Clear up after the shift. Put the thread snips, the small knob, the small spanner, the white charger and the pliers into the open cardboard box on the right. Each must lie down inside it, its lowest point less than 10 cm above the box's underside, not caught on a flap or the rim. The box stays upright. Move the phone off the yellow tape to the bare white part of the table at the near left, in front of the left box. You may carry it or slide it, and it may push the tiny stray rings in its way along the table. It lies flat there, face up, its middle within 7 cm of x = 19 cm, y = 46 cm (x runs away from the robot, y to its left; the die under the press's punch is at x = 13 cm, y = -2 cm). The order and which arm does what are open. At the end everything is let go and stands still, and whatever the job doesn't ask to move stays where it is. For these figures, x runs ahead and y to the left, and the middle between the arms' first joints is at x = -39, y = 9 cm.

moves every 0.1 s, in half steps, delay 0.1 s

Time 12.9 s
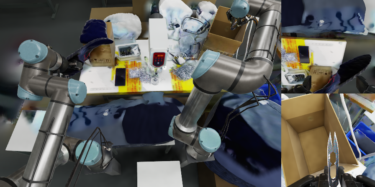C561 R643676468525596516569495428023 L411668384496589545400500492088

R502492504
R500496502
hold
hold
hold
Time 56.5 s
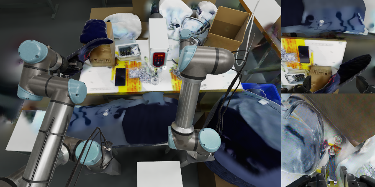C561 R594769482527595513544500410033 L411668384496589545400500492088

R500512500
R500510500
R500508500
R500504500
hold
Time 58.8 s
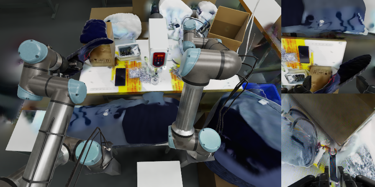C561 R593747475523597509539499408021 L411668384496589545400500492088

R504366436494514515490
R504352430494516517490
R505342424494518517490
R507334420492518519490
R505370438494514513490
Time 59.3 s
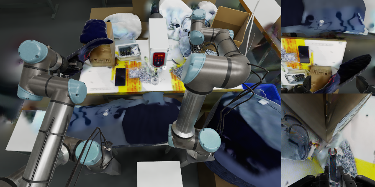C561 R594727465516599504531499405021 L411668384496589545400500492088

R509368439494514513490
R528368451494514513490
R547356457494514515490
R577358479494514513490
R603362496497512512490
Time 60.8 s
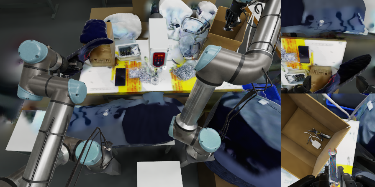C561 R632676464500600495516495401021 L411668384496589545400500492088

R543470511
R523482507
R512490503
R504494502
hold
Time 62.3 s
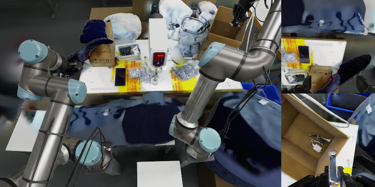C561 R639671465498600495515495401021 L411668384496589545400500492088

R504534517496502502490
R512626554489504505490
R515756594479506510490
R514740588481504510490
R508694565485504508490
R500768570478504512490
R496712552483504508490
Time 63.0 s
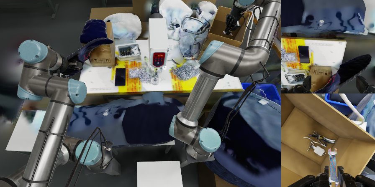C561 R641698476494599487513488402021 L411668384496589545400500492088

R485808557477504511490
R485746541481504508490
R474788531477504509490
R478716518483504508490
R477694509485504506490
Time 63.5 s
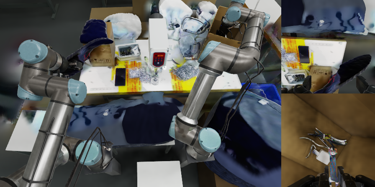C561 R640736483489597477512479403021 L411668384496589545400500492088

R483632504489502505490
R488586501494502503490
R492550501
R496528500
R498516500
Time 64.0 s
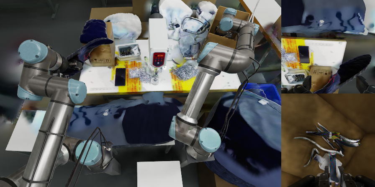C561 R638755484487595473511474404021 L411668384496589545400500492088

R498510500
R498508500
R498504500
hold
hold
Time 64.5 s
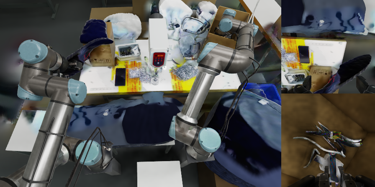C561 R637756484487595472511474404021 L411668384496589545400500492088

hold
hold
R502498500500500500514
R502498500500500500514
R502498500500500500514
R502498500500500500514
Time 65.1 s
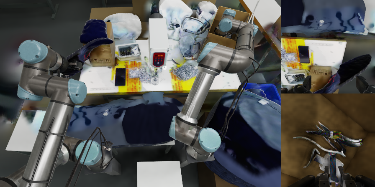C561 R637757484486595472511473404023 L411668384496589545400500492088

R504468502503502494509
R506440503507506489500
R509392505513512479500
R509354505515516474500
R509328505518518470500
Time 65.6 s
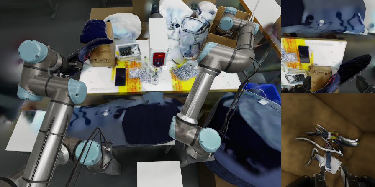C561 R638750485490596475508475403035 L411668384496589545400500492088

R508312503518520468500
R504352502515516476500
R498348498515514478500
R495342495515514478500
R481328492515514476500
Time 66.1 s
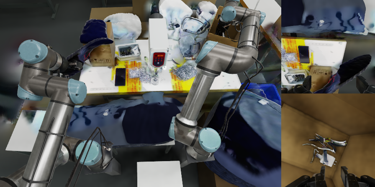C561 R639726485502599483496483402035 L411668384496589545400500492088

R469316490515516474500
R471356491513512479500
R445364491515516476500
R421372491518518470500
R390374491523524462500
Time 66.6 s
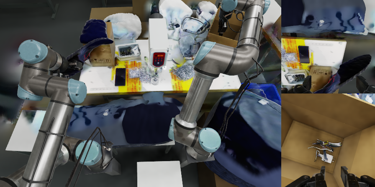C561 R635703484513599489487491401035 L411668384496589545400500492088

R366378492527526457500
R390408493522522464500
R384414492522522464500
R382414492523522462500
R388422493520522466500
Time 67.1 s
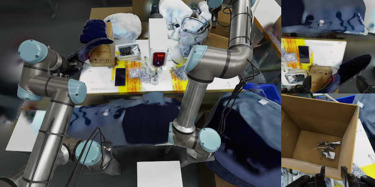C561 R618687483531595498475506403035 L411668384496589545400500492088

R396428494520520468500
R426448495515514478500
R452466496510508485500
R474480497507504493500
R486488498
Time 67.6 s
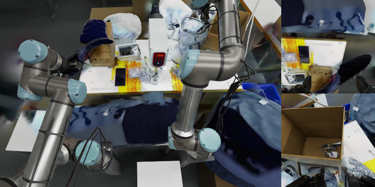C561 R605678482544590502468518407035 L411668384496589545400500492088

R494494499
R496496500
hold
hold
hold
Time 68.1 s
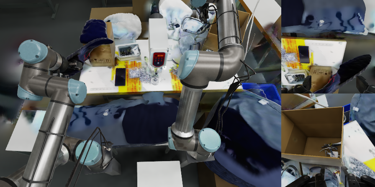C561 R603676482545589503468520407035 L411668384496589545400500492088

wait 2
R503520506
R509574523496500500500
R519650543494500499500
R530740556490500499500
R527712547492500499500
R530766540490500499500
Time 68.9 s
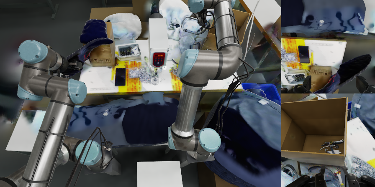C561 R605691487546589502468518407035 L411668384496589545400500492088

R523702525492500499500
R525752513490500499500
R527786495490500499500
R521738492490500499500
R521750476490500499500
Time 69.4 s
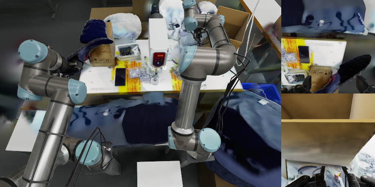C561 R609727491546589498468515406035 L411668384496589545400500492088

R518730466490500499500
R514692463492500499500
R509638471
R507586479
R503548488
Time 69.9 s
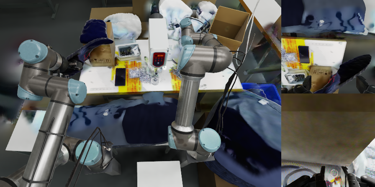C561 R611758487547588495468511406035 L411668384496589545400500492088

R503526492
R502514496
R502508498
R502506498
hold
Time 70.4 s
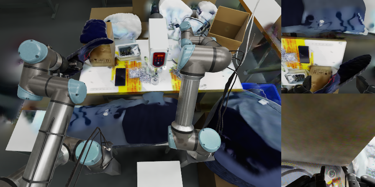C561 R611762486547588494468510406035 L411668384496589545400500492088

hold
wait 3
R500510502
R502522502
R504534504
R504540504
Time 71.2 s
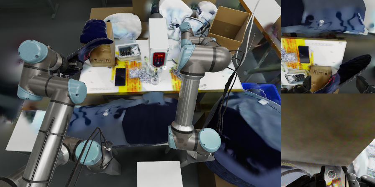C561 R611764485547588494468510406035 L411668384496589545400500492088

R504534502
R502526502
R502516500
R500510500
R500506500500500500465
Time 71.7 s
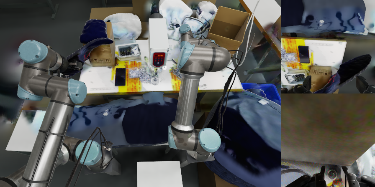C561 R612768486547588494468510406035 L411668384496589545400500492088

R500504500500500500465
R500502500500500500465
hold
R502500500500500500481
R502500500500500500481
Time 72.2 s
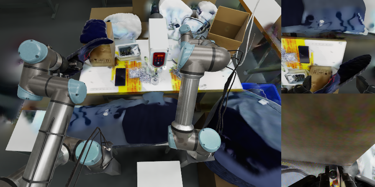C561 R612769486547588494468510406018 L411668384496589545400500492088

R500494498500500500481
R498488498
R498478498
R496468498
R488436497
R481408494500500502490
R466376484501502508490
R453352472500504514490
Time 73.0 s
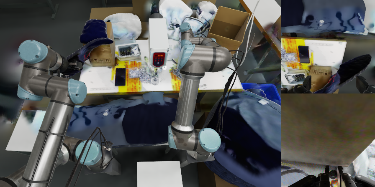C561 R611763485546588493468509406018 L411668384496589545400500492088

R445338457498506520490
R454370464498506516490
R451366458498506518490
R447364451498508520490
R440350445497508524490
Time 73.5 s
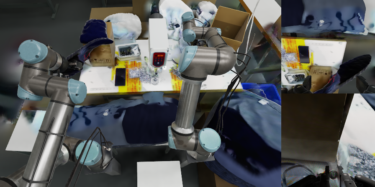C561 R604743480539592491465505406018 L411668384496589545400500492088

R435338440497508526490
R449372452498508520490
R449368452497508522490
R455362452497508522490
R458346449497508524490
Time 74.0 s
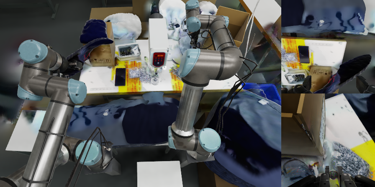C561 R596723472527595488461499408018 L411668384496589545400500492088

R495336461497508522490
R529332475498506520490
R573346497498506514490
R605360512501504510490
R628372523501502506490
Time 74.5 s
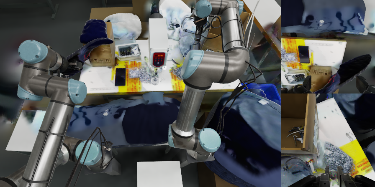C561 R597700467517598485458494409018 L411668384496589545400500492088

R604410520
R612414525
R614418528
R623412531500500502490
R616420528
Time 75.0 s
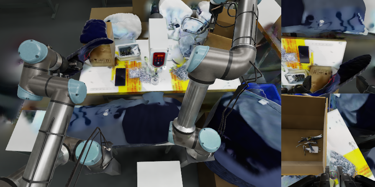C561 R614685471514598486458493410018 L411668384496589545400500492088

R604428524
R573448517
R545466509
R524480505
R510490501
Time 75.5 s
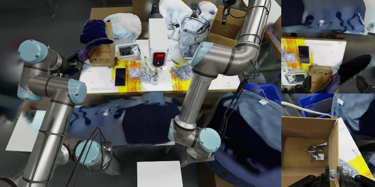C561 R628675475514598485458492410018 L411668384496589545400500492088

R504494500
R502496500
hold
hold
hold
